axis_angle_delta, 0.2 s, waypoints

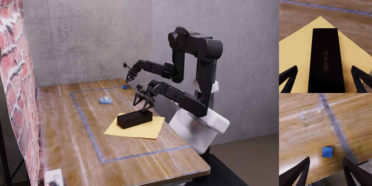R 301 -476 77, 58 -23 -78, -37 -93 0, 60. L 429 135 101, 72 16 -68, 21 -98 0, 99. Camera 1004 1678 791, -33 -88 -34, -94 35 0

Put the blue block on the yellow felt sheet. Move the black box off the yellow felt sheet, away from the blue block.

right position: -0.2 -0.6 -1.0; rotation: -0.05 0.99 0.17 1.0; gripper: 6.2
left position: 0.0 -0.4 -0.8; rotation: -0.37 0.70 0.61 1.4
